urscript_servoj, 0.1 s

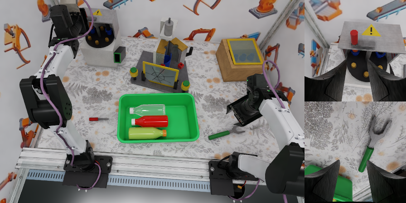R joints -4 69 47 -55 6 55, 214 -314 96, 22 -13 -97, -85 -51 -13, 52. L joints 9 101 85 5 6 0, 557 375 286, 98 5 -20, 5 -100 1, 40. Camera -131 35 850, 47 1 -88, 5 -100 1
servoj([-0.0691, 1.2102, 0.8257, -0.9527, 0.0975, 0.9530]) # right
rq_move(116) # right
servoj([0.1613, 1.7616, 1.4904, 0.0956, 0.0961, 0.0074]) # left
rq_move(148) # left

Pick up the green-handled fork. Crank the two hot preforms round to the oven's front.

servoj([-0.1041, 1.2243, 0.8317, -1.0659, 0.0364, 1.0226]) # right
rq_move(131) # right
servoj([0.1655, 1.7950, 1.5493, 0.1002, 0.0988, 0.0158]) # left
